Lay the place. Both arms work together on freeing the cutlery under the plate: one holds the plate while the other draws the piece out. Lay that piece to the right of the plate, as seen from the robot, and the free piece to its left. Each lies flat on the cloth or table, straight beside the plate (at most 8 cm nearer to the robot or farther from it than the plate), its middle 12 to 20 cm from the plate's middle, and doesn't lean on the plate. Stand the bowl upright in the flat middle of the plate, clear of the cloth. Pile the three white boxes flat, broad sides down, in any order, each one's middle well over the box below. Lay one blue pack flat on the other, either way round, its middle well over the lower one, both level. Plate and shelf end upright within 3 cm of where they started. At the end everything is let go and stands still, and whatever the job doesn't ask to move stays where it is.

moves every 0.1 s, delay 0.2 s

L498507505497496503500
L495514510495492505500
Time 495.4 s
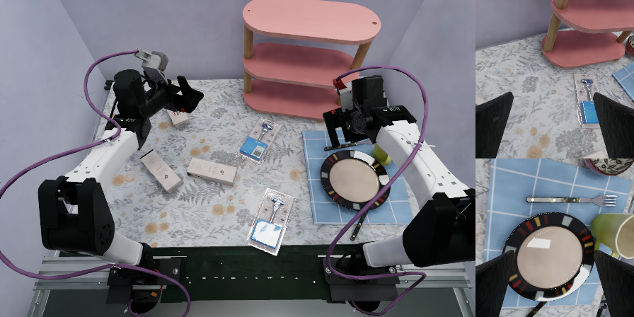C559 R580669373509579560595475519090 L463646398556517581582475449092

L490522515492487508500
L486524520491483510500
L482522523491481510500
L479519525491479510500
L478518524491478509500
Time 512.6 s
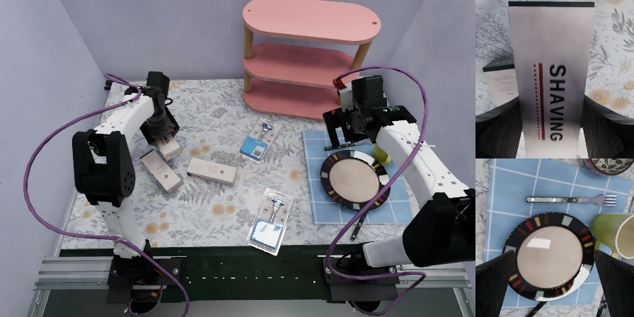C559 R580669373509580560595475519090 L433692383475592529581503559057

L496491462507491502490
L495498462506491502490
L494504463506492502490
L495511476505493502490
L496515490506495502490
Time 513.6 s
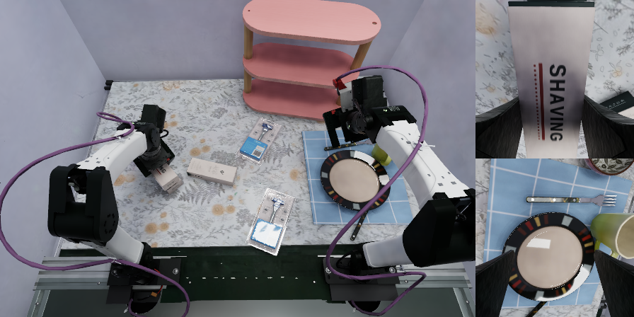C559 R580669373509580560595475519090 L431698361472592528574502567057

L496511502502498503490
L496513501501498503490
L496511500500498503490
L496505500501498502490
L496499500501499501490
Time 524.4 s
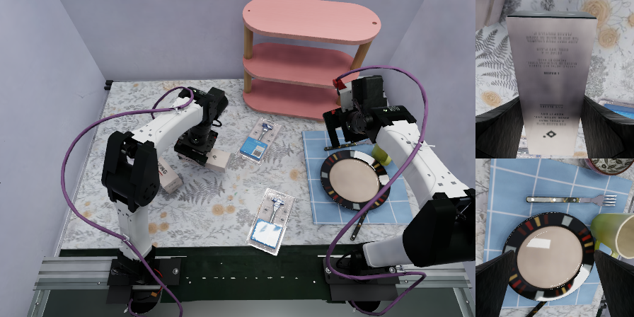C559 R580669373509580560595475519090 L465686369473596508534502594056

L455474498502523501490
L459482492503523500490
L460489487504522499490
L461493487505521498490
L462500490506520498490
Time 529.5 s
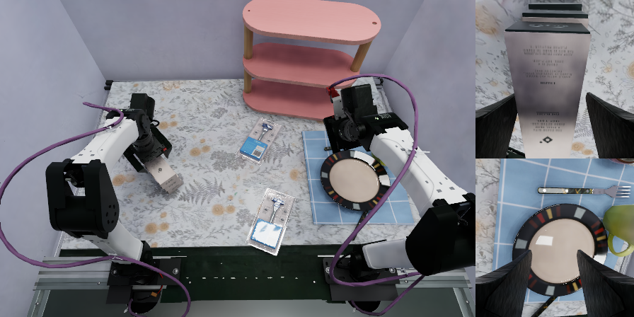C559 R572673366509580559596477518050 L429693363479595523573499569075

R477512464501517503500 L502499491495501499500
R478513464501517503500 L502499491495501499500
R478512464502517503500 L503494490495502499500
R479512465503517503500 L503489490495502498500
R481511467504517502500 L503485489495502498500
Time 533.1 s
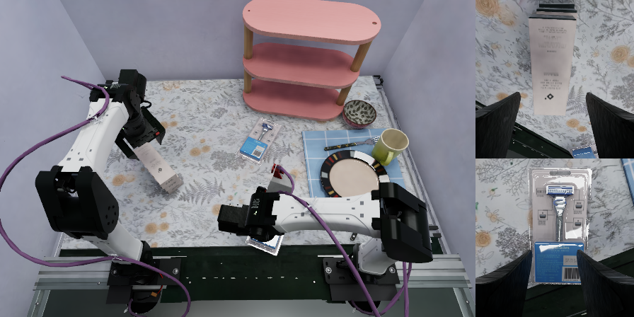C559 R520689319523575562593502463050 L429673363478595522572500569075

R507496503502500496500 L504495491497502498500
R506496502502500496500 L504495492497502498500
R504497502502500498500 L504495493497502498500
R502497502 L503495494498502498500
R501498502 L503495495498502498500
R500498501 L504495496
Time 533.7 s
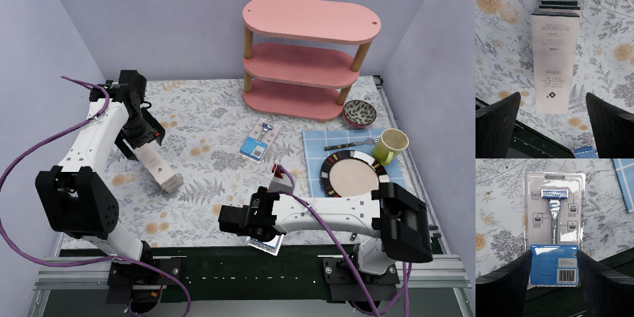C559 R522689319525574563593499463050 L429673362478595520572501569075

R500498501 L504495496
R500498501 L504495496
R500498501 L503495496
R500498501 L504495496
R500498501 L504496496
L503497496
L503497497
L503497497
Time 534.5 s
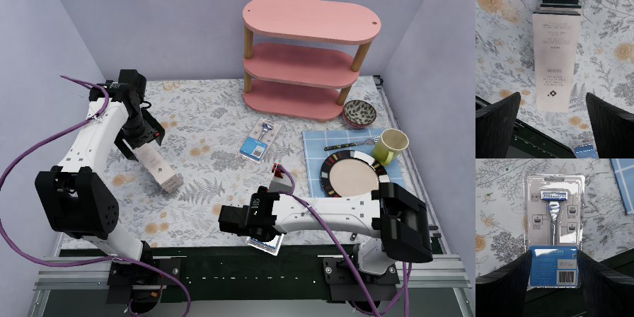C559 R522688320526573563593499464050 L429672362478596520572502569075

L504497497
L503497497
L503497497
L504497497
L504497497
L503497497
L503497497
R502515503500500499500 L503497497
R504528507 L503497497
R505530506 L503497497
R508537508499500497500 L503497498
R507536509499499497500 L502497499
R506536510499499497500 L501498499
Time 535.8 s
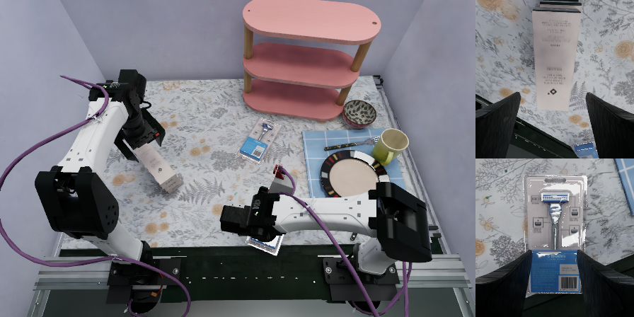C559 R523693321526573563593501462050 L429672361480596520573501569075

R507532508499498497500
R505528507500498498500
R505524506500498498500
R506522506500498497500
R508521505499498497500
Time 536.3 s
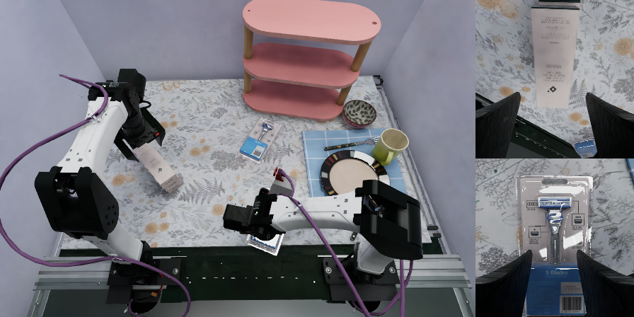C559 R523701324526573563592501462050 L430672361480596519573501568075

R508520504499498496500
R506514501499498497500
R503509498499498498500
R504507497499498498500
R505507498499498497500
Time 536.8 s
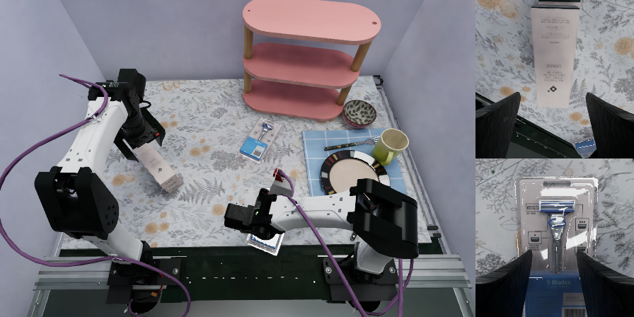C559 R523704325525573564593501462050 L430672361480596519573501568075

R505507498499499498500
R505507499
R505507498499499498500
R505507498499499497500
R505507498499498497500
R505507498499499497500
R505507499499499497500
R505507498499499498500
R505507499499499498500
R505507498499499497500
R505507498499499497500
R505507498499499497500
R505507499499499498500
R505507499499499497500
R505507498499499498500
R505507498499499498500
R505507498499499498500
R505507498499499498500
R505507498499499498500
R505507498499499498500
R505507499
R503505499
R501503499
R500502499
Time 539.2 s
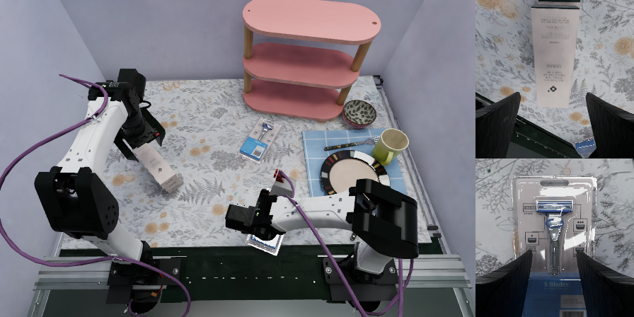C559 R524705325526573564593500462050 L430672361480596519573501568075

R500502499
R500502500
R501502500
R501502500
R500502499
R500502499
R501502499
R501502499
R501502499
R501502499499499499460
R501502500499499499460
R501502500499499499461
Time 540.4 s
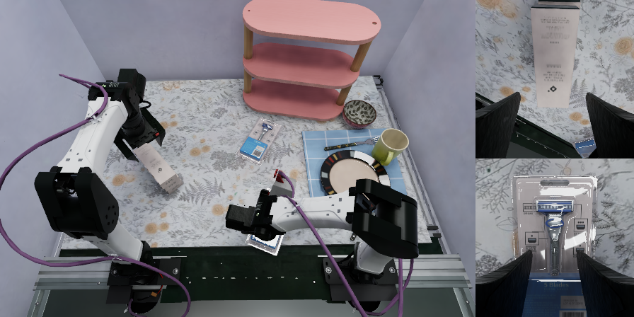C559 R524705325525573564593501462039 L430672361480596519573501568075

R501502499499499499487
R501502499499499498490
R501502498499499499492
R501502498499500499492
R501502498499500499492
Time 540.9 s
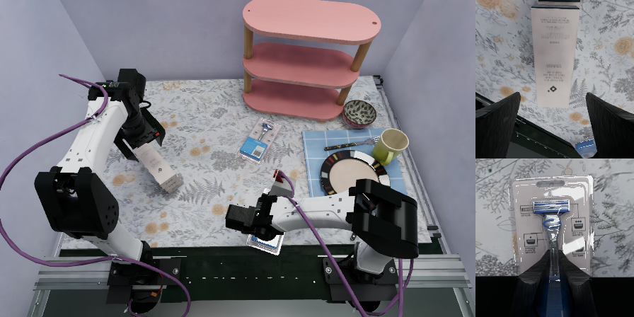C559 R524705325525573564593501463008 L430672361480596519573501568075

R500491498
R499480497
R500466500
R498452503
R495452517
R496456529500501501492
R499466539
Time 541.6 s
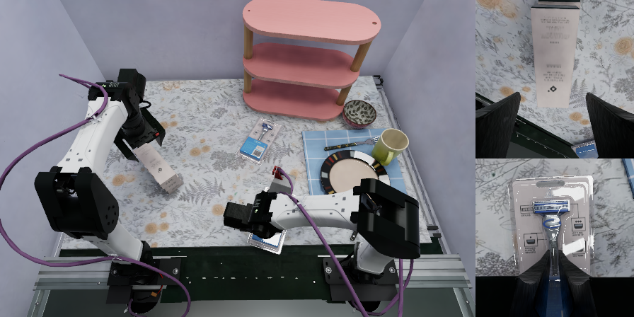C559 R523697325526573564593499463008 L430672361480596519573501568075

R497475543499501499492
R492483544500499500492
R488489546500498501492
R488492535500497502492
R486491538501498503492
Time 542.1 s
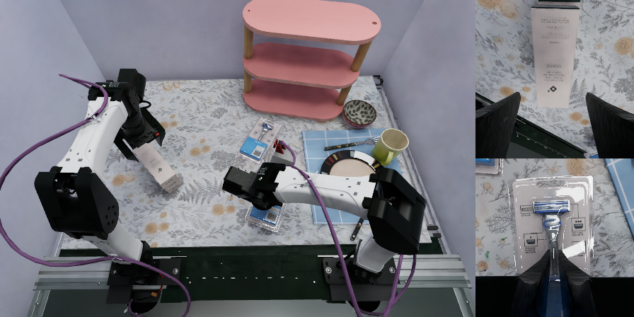C559 R524690341530573562591497459008 L430672361480596519573501568075

R484489541500498504492
R483490547500498505492
R485490552500499505492
R485491550500498505492
R483490550500498506492
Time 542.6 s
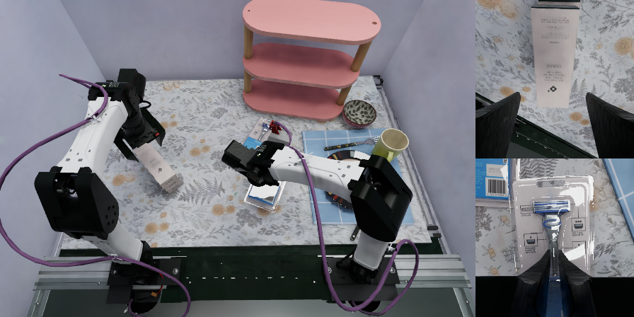C559 R523689356532572561590496457008 L430672361480596519573501568075

R483490551500498506492
R485490551500498505492
R486490550500498505500
R489494548498498504500
R491497548497498503500
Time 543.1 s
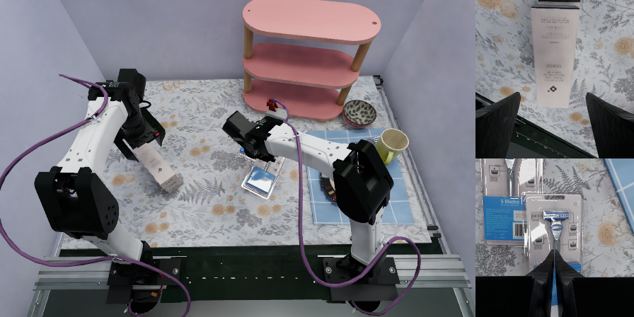C559 R521687374533572561589497455000 L430672361480596519573501568075

R500500500500500500500
R500500500
R500498491
R490485505504500505500
R491483508505500505500
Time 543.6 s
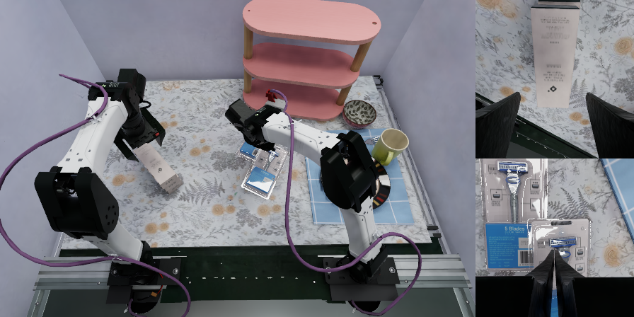C559 R523691380536573557589491455000 L430672361480596519573501568075

R491483508505500505500
R487482499507499509540
R483481489510498513540
R483481478512498517540
R482477472514497519512
R479474478514498520509
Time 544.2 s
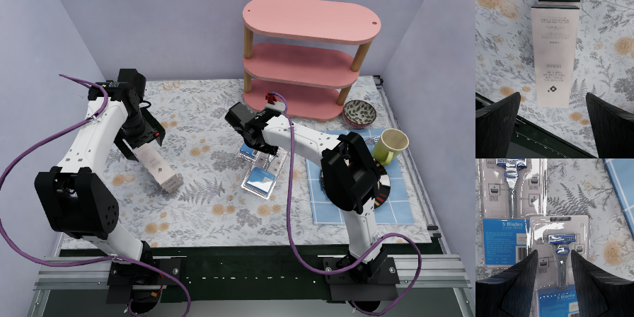C559 R523692376534573559590493456040 L430672361480596519573501568075

R480476485514499519500
R482481490512499517500
R485486491510500515500
R486485493509500513500
R486483495509500513500
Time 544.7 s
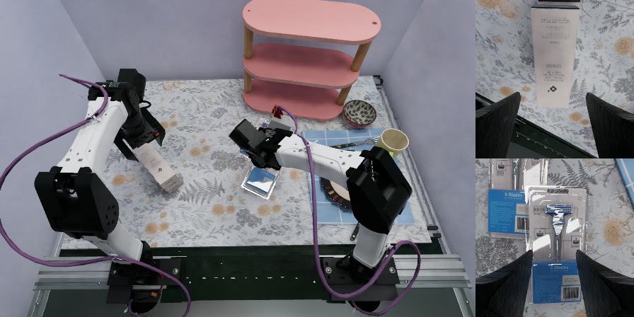C559 R522689366523571567591508459049 L430672361480596519573501568075

R487483495508500512500
R489483495508500511500
R491484500506500508500
R494485503505501506500
R494486505504501505500
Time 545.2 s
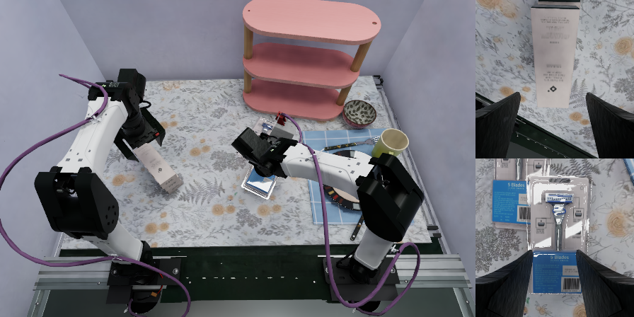C559 R521688363519569570591515461049 L430672361480596519573501568075

R494486505504501505500
R494486505504501505500
R494487505504501505500
R494487505504501505500
R494487504504501505500
R494487504504501505500
R494487504504501505500
R494487504504500505500
R494487504503500505500
R494488504503500505500
R494490504503500504500
R494490504503500504500
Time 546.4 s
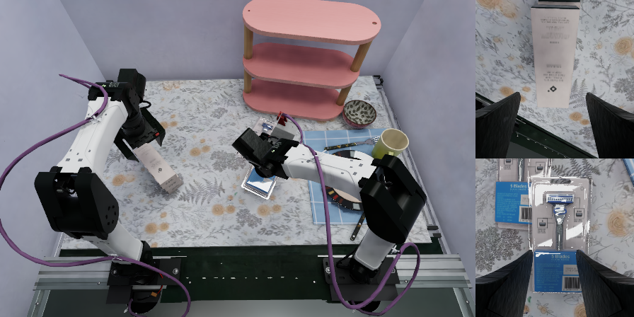C559 R521687363519568571590516460049 L430672361480596519573501568075

R494490504503500504500
R494490504503500504500
R494490504503500504500
R494490504503500504500
R494491503503500504500
R495492503502500503500
R496494502
R497497501
R497497501
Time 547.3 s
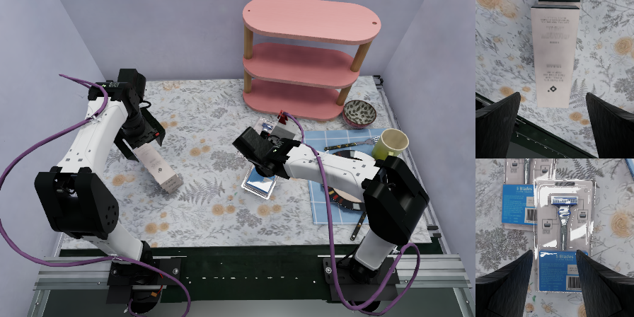C559 R520686364517567572590519461049 L430672361480596519573501568075

R497497501
R497497501
R497497501
R497497501
R498498501
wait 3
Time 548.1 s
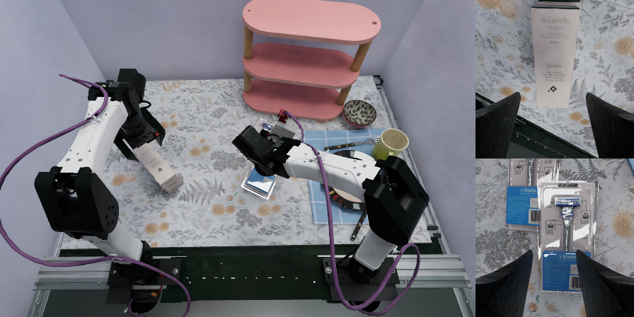C559 R519685364516567572590521461049 L430672361480596519573501568075

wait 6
R502513501499500499500
R507534503498501496500
R511545503497502494500
R512545501496502493500
R512537499496501493500
R511522500498501495500
R510516500499501497500
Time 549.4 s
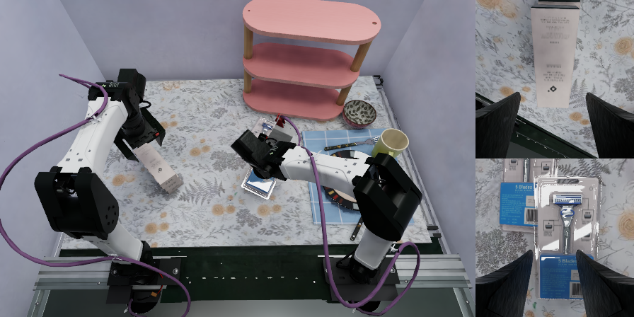C559 R519692365518568571590518460049 L430672361481596519573501568075

R512516499498501496500
R513517498498501495500
R513517498497501495500
R513516498497501495500
R513517497497501495500
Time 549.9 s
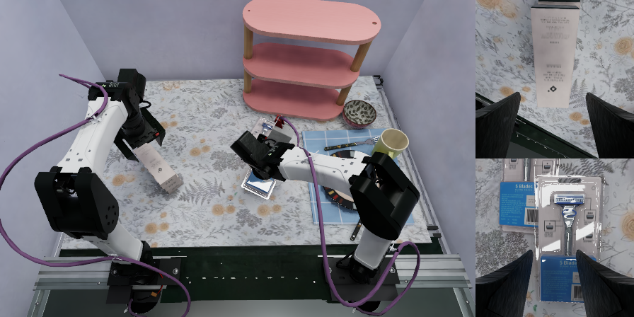C559 R518692366517567572590520460049 L430672361481596519573501568075

R513517497497501495500
R513516497497501495500
R513517497497501495500
R513517498497501495500
R513517498497501495500
R500500500500500500500
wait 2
R502501501
R509512505498501498500
R515521508497501497500
R515523507497501496500
R517531507496501495500
R517538502494499494500
R517542499493499493500
R515537497493499494500
R509532496494498496500
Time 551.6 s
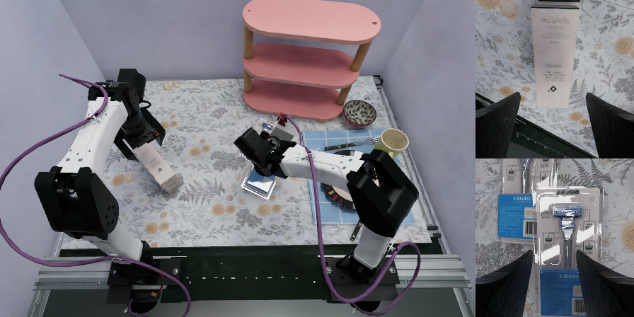C559 R521695369519566572589520458049 L430672361481596519573501568075

R506530494495498497500
R505531493495498497500
R506532493494498496500
R505525493495498496500
R504517492496499497500
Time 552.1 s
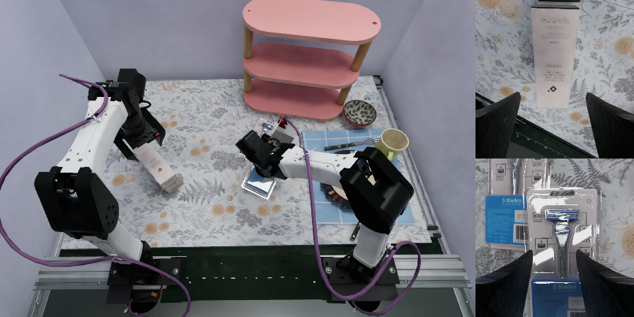C559 R522699370520566572589519458049 L430672361481596519573501568075

R505515492496499497500
R505515493496499497500
R506515493496499497500
R506515493496499497500
R506515493496499497500
R506515493496499497500
R506515493496499497500
R506515493496499497500
R505513494496499497500
R503510496497499498500
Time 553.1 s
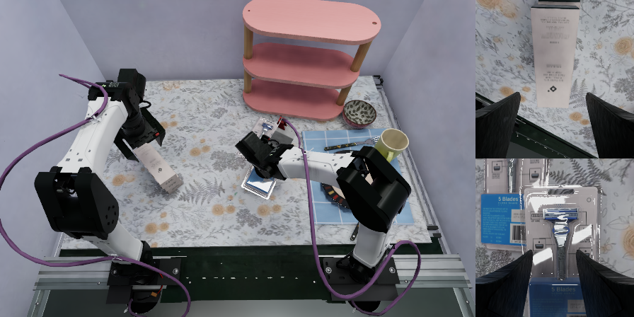C559 R522700370521567571589518458049 L430672361481596519573501568075

R501506498
R500504498
R500503498
R500503498
R500503498
R500504498
R500503498
R500503498
R500503499
R500503499
R500503499
R500503499
R500503498499499500460
R500503499499499500460
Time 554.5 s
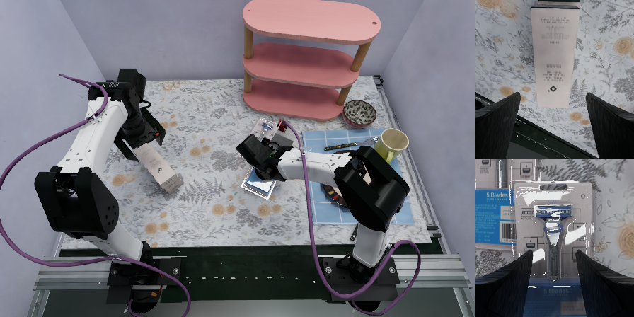C559 R523702369521568570589516458049 L430672361481596519573501568075

R499502499499499500462
R499501500499500500485
R499501500500500500486
R499501500500500500486
hold
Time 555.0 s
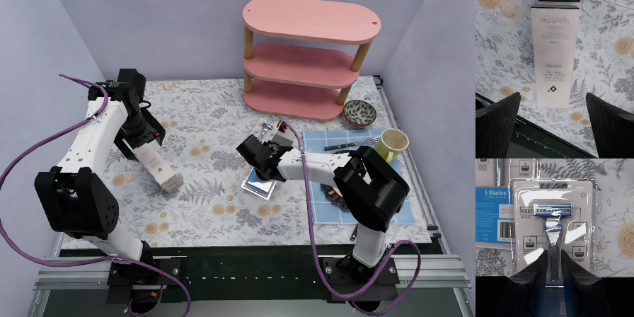C559 R523703369521568570590515458014 L430672361481596519573501568075

R500493501498501499490
R501486503497501497490
R502476506494502495490
R502468509493503494490
R500465523493503494490
R501467532492503494490
R502475533492502493490
R503483534492501494490
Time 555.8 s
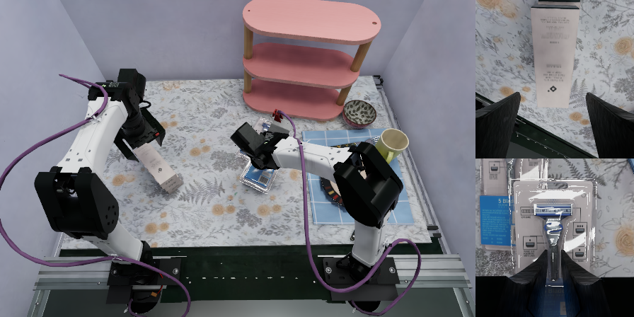C559 R521694375526571565589508456014 L430672361481596519573501568075

R502487534493500494490
R500487536495499496490
R499492540497499497490
R500496541497500497490
R500498539497500498490
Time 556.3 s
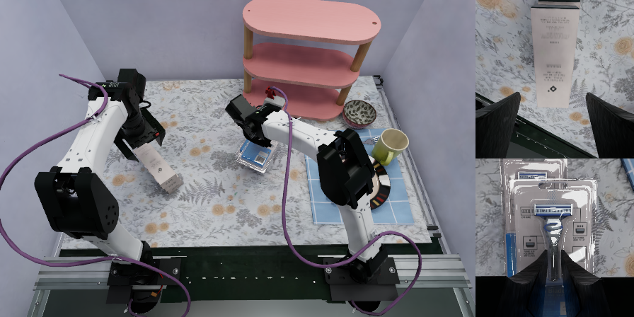C559 R520693390531574560589499454014 L430672361481596519573501568075

R499506531499500499490
R501511519
R501511511501499501490
R498502511503499502490
R498501510504500503490
